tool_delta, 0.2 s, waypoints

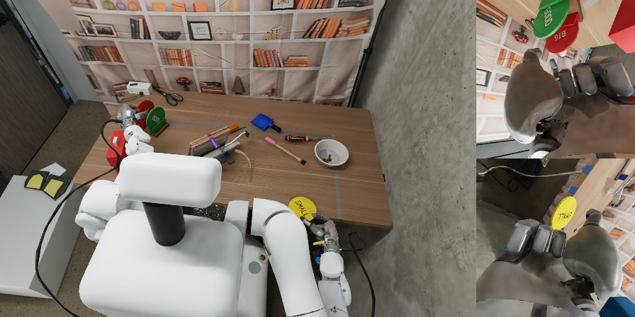R 279 1036 488, -62 54 57, -78 -49 -38, 61, tips -71 -131 232, -68 -205 233, -31 -148 132, -10 -150 128, 9 -157 121. L -453 891 965, 26 71 66, -92 -4 40, 25, tips -58 152 217, -58 188 218, -28 156 122, -8 158 118, 12 163 109. Camera 1106, 0 79 61, 100 0 0

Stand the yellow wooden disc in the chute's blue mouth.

R521496486486478525484t503493500i504509500r500500500 L500500500500500500503t500501500i500499500m500500500
